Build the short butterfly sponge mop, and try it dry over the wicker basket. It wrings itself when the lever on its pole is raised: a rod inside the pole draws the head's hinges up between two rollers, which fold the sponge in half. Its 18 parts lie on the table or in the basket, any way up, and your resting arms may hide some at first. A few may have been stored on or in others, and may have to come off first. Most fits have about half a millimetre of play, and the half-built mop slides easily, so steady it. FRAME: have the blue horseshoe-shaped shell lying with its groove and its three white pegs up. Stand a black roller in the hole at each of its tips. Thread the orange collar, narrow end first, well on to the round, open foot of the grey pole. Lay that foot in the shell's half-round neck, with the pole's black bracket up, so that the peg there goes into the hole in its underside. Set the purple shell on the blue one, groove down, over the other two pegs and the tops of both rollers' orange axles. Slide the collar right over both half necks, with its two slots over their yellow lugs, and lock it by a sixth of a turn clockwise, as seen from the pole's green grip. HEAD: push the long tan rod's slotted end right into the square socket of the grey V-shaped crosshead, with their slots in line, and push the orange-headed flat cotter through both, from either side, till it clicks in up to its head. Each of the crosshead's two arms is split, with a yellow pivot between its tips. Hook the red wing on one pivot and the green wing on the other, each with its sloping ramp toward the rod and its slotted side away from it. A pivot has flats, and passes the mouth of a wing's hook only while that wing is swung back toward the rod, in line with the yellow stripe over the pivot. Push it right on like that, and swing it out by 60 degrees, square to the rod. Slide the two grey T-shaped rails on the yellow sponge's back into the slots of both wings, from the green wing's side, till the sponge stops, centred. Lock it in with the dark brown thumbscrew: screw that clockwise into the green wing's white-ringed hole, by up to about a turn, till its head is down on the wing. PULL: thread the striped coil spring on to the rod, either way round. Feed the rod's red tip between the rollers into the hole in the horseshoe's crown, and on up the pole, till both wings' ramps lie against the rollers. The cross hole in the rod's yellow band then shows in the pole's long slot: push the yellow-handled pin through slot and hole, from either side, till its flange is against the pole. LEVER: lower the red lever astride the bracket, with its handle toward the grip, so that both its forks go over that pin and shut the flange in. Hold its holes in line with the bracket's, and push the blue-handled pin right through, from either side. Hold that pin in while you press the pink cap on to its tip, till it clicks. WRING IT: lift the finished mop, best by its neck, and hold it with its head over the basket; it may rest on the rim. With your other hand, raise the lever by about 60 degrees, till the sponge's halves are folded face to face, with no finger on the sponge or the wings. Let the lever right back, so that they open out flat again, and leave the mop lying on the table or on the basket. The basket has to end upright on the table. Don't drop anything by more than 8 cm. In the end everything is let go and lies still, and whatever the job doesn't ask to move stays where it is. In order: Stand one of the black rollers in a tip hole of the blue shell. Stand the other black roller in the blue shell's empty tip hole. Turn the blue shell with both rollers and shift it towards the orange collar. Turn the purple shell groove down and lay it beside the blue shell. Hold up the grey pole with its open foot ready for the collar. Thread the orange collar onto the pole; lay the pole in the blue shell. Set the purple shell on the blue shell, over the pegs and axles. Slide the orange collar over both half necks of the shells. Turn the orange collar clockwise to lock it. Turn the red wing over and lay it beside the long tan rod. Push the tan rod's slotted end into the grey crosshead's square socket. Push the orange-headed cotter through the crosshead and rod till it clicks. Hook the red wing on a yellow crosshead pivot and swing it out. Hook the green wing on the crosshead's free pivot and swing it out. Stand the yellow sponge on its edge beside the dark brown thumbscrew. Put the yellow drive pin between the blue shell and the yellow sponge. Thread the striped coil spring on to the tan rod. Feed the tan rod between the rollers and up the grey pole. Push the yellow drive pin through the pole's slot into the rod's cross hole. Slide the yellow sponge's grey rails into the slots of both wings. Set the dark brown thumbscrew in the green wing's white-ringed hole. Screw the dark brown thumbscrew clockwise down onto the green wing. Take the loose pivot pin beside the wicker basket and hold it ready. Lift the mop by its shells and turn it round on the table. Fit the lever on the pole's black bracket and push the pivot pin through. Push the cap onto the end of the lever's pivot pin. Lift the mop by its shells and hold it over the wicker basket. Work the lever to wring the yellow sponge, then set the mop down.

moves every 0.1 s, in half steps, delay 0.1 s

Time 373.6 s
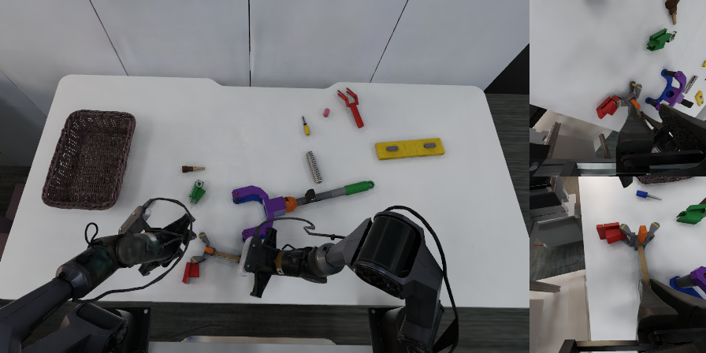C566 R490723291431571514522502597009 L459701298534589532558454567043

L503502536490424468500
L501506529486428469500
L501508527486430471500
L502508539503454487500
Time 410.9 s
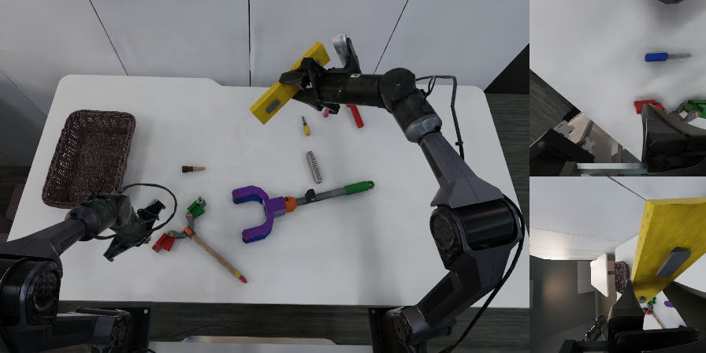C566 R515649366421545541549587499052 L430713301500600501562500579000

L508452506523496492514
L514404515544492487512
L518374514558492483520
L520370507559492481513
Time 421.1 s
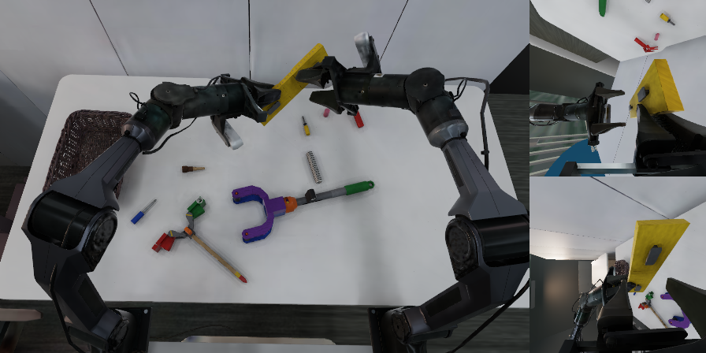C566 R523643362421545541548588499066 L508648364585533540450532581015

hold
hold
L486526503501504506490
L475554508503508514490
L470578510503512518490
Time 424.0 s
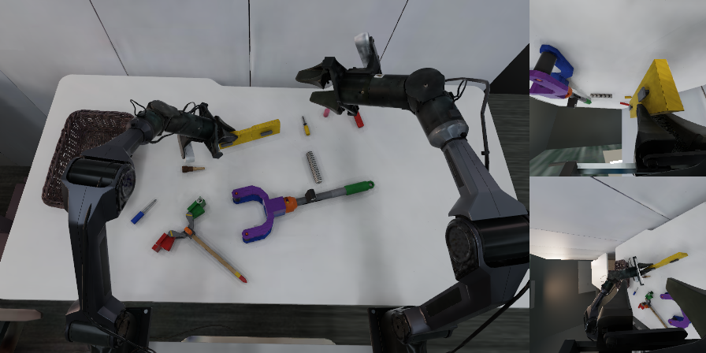C566 R524644362421545541548587499066 L481706373570568521469502595015

L489526499500506506490
L489526499500506506490
L491526498500506506490
L491522498501506506490
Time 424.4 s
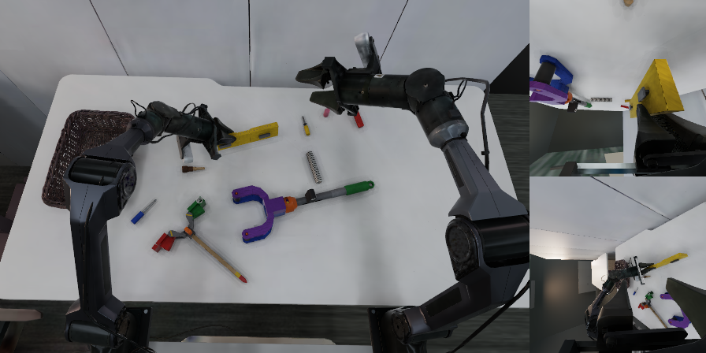C566 R524644362421545541548587499066 L480709373569569520470502595015

L493516498501504504490
L495512497
L495512497
L495512497
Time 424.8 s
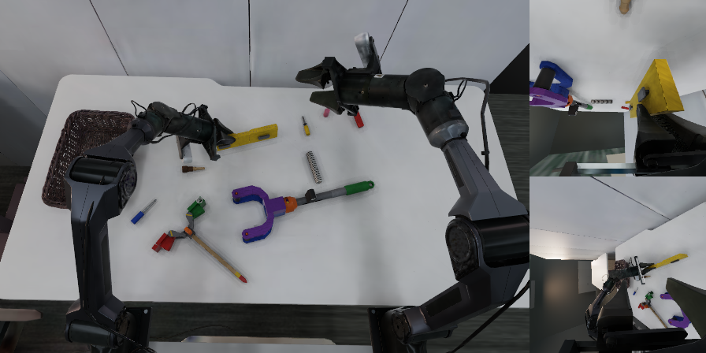C566 R524644362421545541548587499066 L480710373569570520472500596015

L497512497
L497510497
L497508497
L498504499
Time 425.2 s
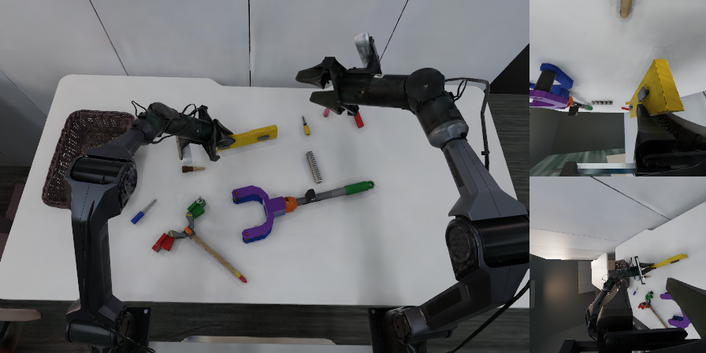C566 R524644362421545541548587499066 L480711373569570520472500596015

hold
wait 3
L500508500
L498516500
L498518500
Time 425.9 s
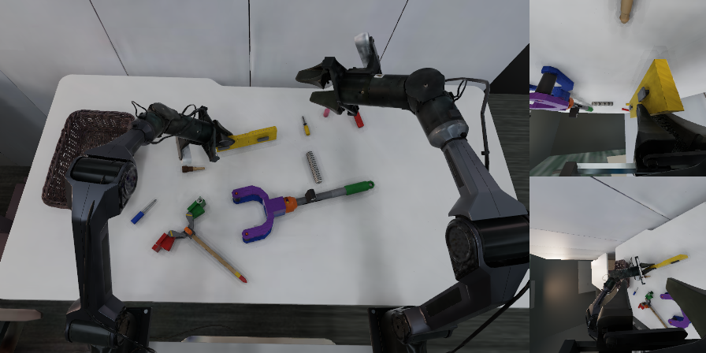C566 R524644362421545541548587499066 L479712372568570519473500596015

L499518502
L500512502
L501512504
L501512504
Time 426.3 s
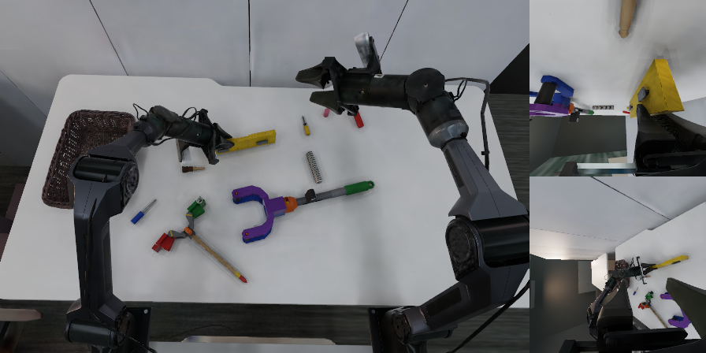C566 R524644362421545541548587499066 L479715372568571519474500596015

L500510502
L501504504
L502502501
hold
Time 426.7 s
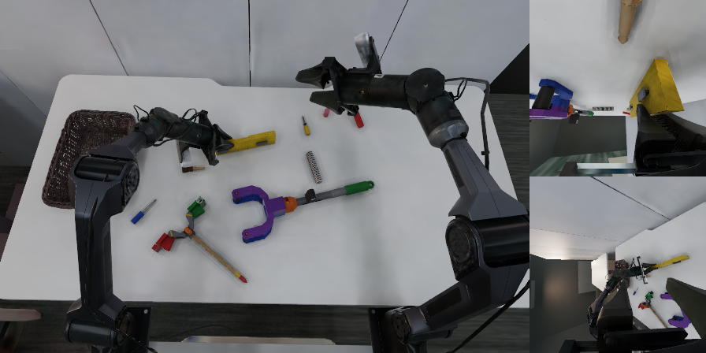C566 R524644362421545541548587499066 L479716372568571519474500596015

hold
hold
hold
L502500500498500499523
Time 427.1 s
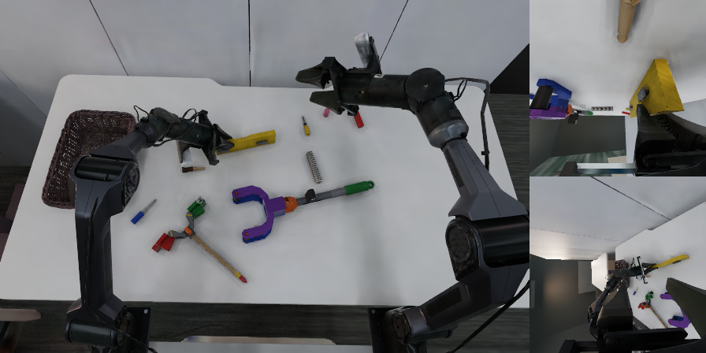C566 R524644362421545541548587499066 L479717373568571519473500596015

L502500500498500499523
L502500500500500500517
hold
hold
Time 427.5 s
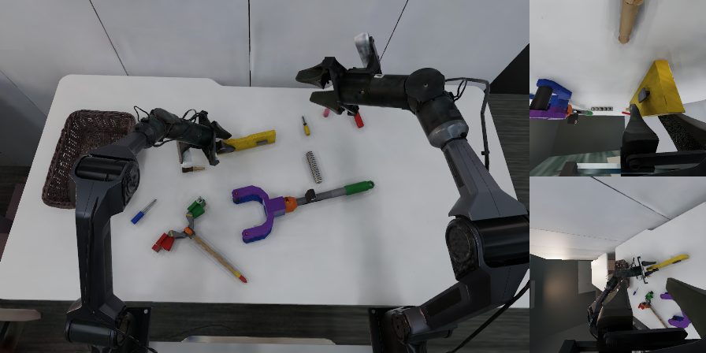C566 R524644362421545541548587499066 L479717373568571519473500596037

hold
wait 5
R508540514501498481471 L487486497
R516580529501498463471 L476474494
R523612540500498451484 L466464490
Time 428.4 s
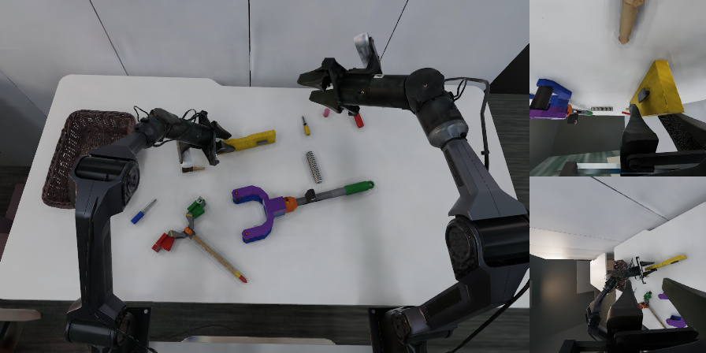C566 R525646362422548541552585499046 L478716373568570519472500596037

R522626546499500447500 L462458487
R523626550501500448500 L472472489
R524622552503498448500 L487486489
R524620554505496449500 L496496491
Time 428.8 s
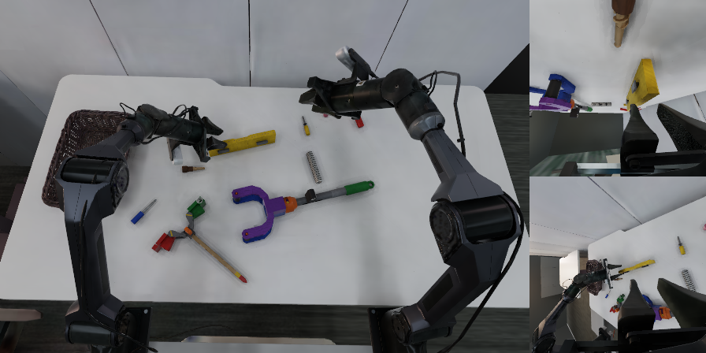C566 R529666368438569537575566500038 L473711373568570521471500596037

R524618554507494449500 L498498490
R522618554507494449500 L499498490
R522616554510492450500 L500498492
R522616554510490450500 L500498494
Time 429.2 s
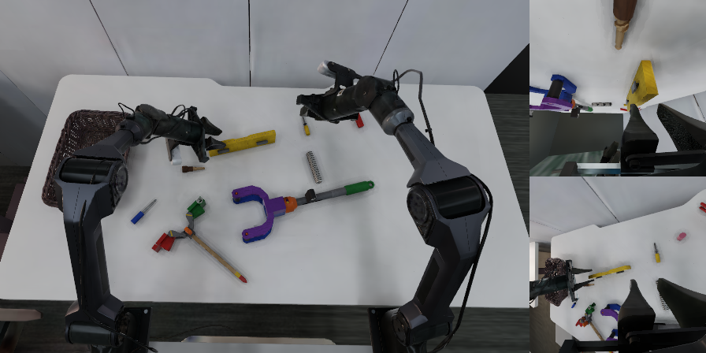C566 R533686374459584535591542505038 L473711372568570520471500596037

R522614554512486451500 L499498496
R522614554515486453500
R520612555515486455500
R510572541513490470500
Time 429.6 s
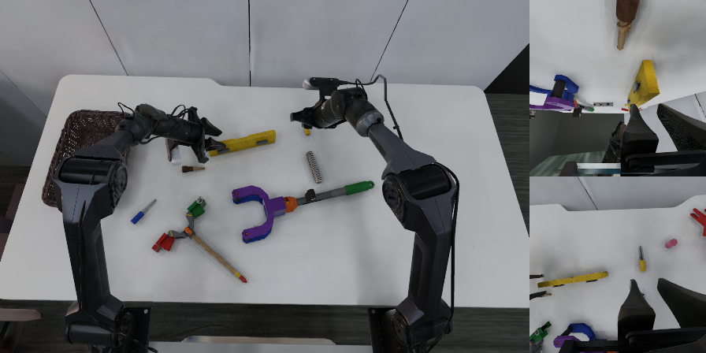C566 R538706381481591535598515515038 L473711371568570520472500596037

R503532528509496485500
R495502520507498496500
R492492518508500500500
R493496512506500500500
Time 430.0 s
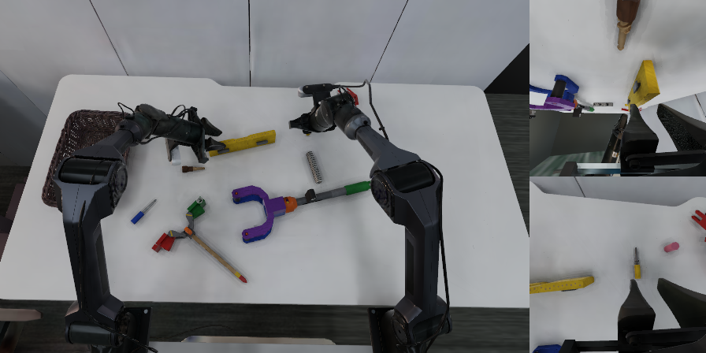C566 R540713384488592537598505518038 L473711371568570520472500596037

R492498510
R494500508
R495500505
R499500504
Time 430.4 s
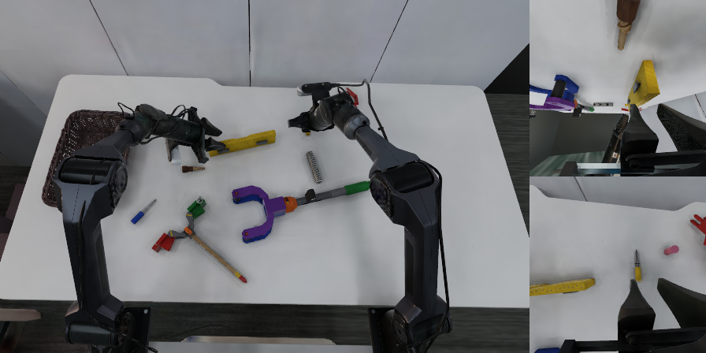C566 R539712385488591539598505518038 L473711371568570520472500596037

hold
hold
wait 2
R499520511499500502500
R499536519499500504500
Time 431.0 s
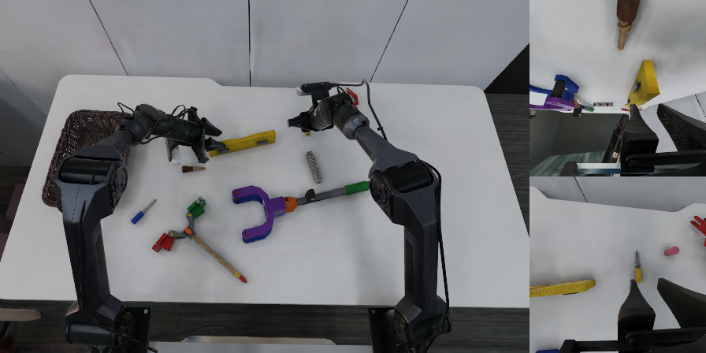C566 R539713385488591539598505518038 L473711371568570520472500596037

R499542519498500507500
R498538515498500507500
R500530515
R500522515
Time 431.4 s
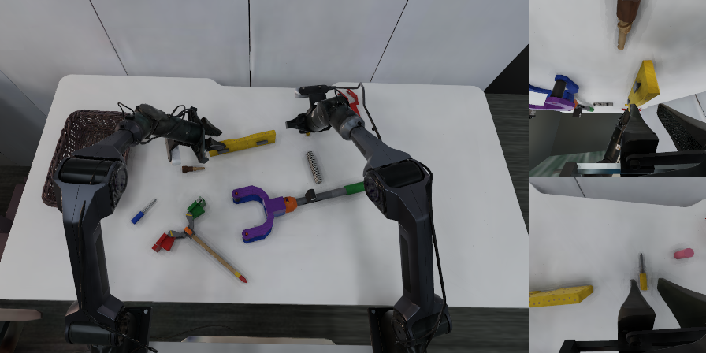C566 R538719388486591538598507519038 L473711371568570520472500596037

R501516510
R500514508
R500512506
R500514506
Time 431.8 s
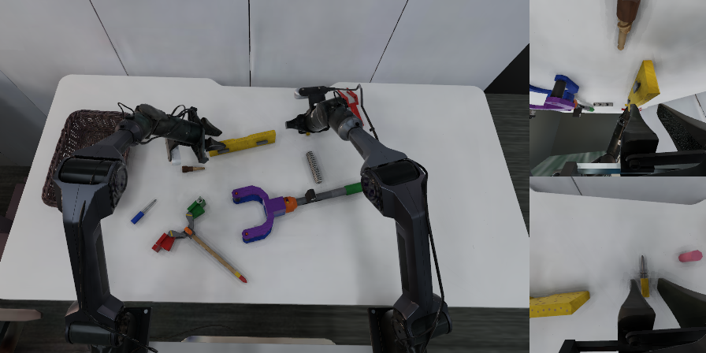C566 R538722390486591539598507519038 L473711371568570520472500596037

R500514506
R500514506
R501508504
R501504504
